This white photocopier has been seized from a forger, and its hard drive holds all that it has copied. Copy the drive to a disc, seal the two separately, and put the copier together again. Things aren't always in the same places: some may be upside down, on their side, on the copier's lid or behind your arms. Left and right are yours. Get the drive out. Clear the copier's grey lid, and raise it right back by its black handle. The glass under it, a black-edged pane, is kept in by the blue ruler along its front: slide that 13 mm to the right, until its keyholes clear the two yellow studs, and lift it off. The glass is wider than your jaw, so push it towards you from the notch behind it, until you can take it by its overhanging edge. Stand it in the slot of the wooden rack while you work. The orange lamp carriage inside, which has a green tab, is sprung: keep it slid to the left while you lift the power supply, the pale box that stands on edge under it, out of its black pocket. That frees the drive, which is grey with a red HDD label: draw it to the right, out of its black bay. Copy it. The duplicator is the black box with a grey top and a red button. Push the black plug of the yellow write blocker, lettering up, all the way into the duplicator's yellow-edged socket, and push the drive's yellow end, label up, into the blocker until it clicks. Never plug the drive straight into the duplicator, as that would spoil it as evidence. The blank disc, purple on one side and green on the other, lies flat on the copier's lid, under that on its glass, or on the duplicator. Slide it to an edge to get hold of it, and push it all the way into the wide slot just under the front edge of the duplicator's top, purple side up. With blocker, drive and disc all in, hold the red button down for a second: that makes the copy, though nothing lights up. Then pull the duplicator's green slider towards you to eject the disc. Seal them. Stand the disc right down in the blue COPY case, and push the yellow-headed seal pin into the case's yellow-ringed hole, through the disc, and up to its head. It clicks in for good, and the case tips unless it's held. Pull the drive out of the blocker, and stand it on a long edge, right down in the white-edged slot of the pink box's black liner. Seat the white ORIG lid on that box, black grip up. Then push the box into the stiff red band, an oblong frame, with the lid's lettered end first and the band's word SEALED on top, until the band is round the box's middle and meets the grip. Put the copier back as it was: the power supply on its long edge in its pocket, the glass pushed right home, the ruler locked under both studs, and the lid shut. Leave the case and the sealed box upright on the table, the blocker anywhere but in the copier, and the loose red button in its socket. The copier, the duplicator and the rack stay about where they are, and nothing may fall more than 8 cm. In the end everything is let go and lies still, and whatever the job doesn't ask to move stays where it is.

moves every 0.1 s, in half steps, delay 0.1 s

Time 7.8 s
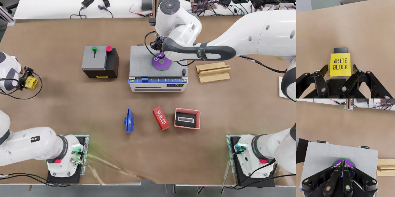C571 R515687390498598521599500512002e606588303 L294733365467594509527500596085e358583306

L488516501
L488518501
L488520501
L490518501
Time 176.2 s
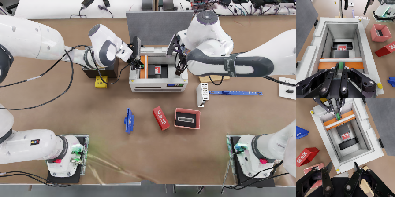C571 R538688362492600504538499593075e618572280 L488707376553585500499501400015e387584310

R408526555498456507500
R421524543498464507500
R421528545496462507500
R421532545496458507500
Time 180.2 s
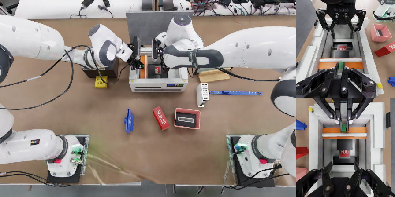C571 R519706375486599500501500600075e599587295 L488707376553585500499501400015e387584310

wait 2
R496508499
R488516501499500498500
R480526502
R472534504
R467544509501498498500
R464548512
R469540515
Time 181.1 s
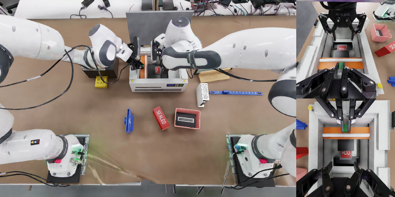C571 R518709374487599499500501600075e598589296 L488707376553585500499501400015e387584310

R473540516
R478536517
R479536514
R481530514
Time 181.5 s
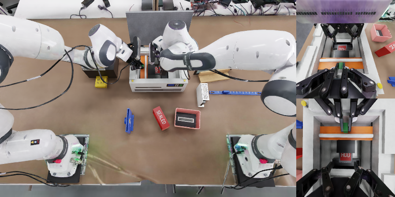C571 R516713374488599498499502600075e596591298 L488707376553585500499501400015e387584310

R481530514
R483530513
R483532513
R483532513
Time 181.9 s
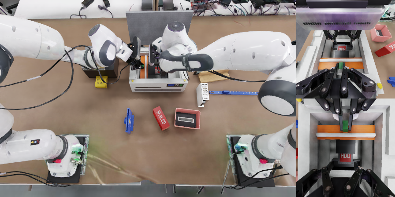C571 R516715374488599498499502600075e595593298 L488707376553585500499501400015e387584310

R483528513
R483522513
R483516513
R483514513
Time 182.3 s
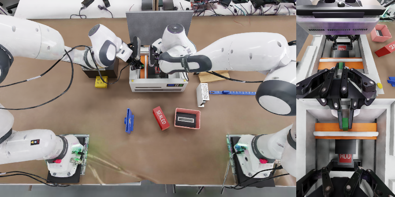C571 R516717374488599499499501600075e594594299 L488707376553585500499501400015e387584310

R484512511
R490510507
R495506505
hold
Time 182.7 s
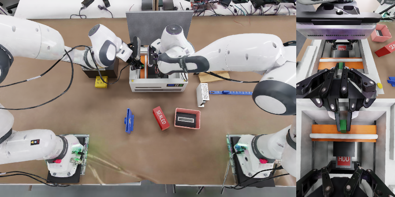C571 R514719375488599500499500600075e593595299 L488707376553585500499501400015e387584310

hold
R502496499
R503496497
R503498497
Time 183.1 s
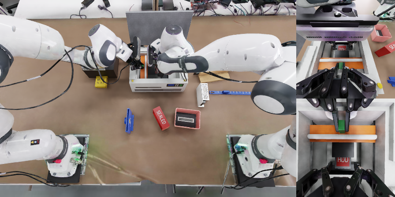C571 R513719376488599500500500600075e593596300 L488707376553585500499501400015e387584310

R503498497
R503498497
R503498497
R503498497
R503498497
R503498497
R503498497
R503498497
R503498497
R503498497
R503498497
R503498497
R503498497
R503498497499500498460
R503496497499500498460
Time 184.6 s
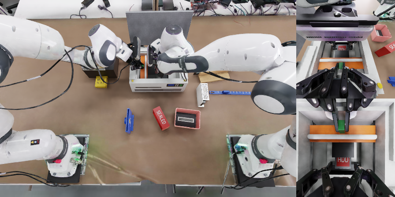C571 R513720376487599500500500600075e593596300 L488707376553585500499501400014e387584310

R503496497499500498460
R503498497499500498460
R502498499499500498460
R502498499499500498460
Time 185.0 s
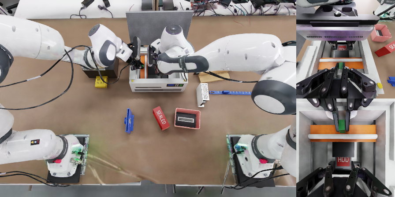C571 R514719375488599500500501600056e593596300 L488707376553585500499501400014e387584310

R502498499500500500460
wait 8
R515500500
R527498501
R539498499
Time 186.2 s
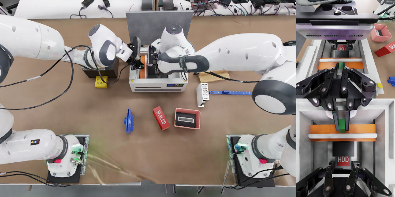C571 R514719375488599499501501600056e593595300 L488707376553585500499501400014e387584310

R544498500
R534498501
R527498501
R523498502
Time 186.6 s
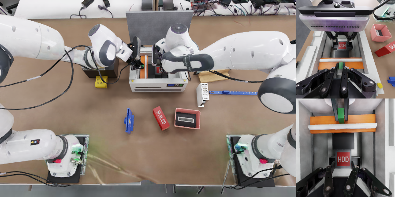C571 R520719375489599499502502600056e596593299 L488707376553585500499501400014e387584310

R521498500
R517498501
R517498501
R515498502
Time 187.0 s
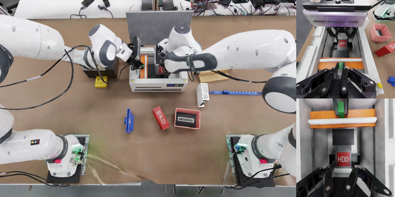C571 R524719375489599499503502600056e598591299 L488707376553585500499501400014e387584310

R517498501
R516498506
R511498509
R503500512
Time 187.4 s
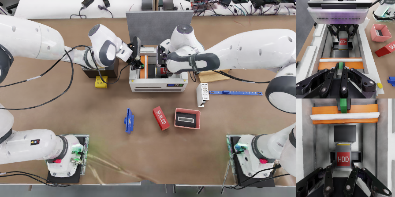C571 R527719374489599498502502600056e599590298 L488707376553585500499501400014e387584310

R499500511
R495500512
R493500512
R493500512
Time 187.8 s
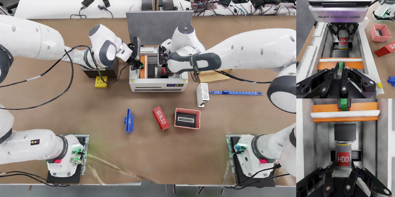C571 R528719374489599498502502600056e599589298 L488707376553585500499501400014e387584310

R494500510
R496502507
R497504505
R499504502
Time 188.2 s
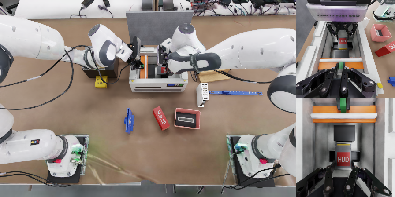C571 R527718375488599500500500600056e600589298 L488707376553585500499501400014e387584310

R498504501
R498504501
R496504501
R496504501
R498504501
R498504501
R498502501
R499502502
R499502502
R498502501
R496502501
R496502501
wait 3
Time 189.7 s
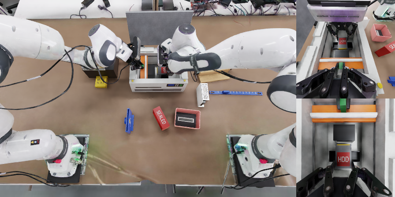C571 R527719375488599500500500600056e600589298 L488707376553585500499501400014e387584310

hold
R496478501
R496458501
R498426501
R503400495
R510382491
R516376489
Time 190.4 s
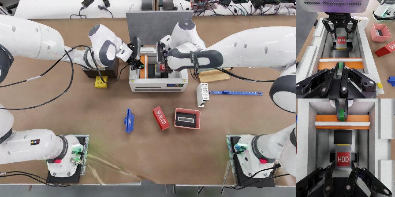C571 R525712376486599500499500600056e601587297 L488707376553585500499501400014e387584310

R519392480498506494490
R521412471500512492490
R516436448500522492490
R509454423500528492490
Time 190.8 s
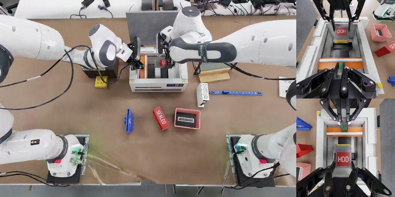C571 R523697375484599499502502600056e605582293 L488707376553585500499501400014e387584310

R512470424502524491490
R511474414502526491490
R508474410502530493490
R504472405504534493490
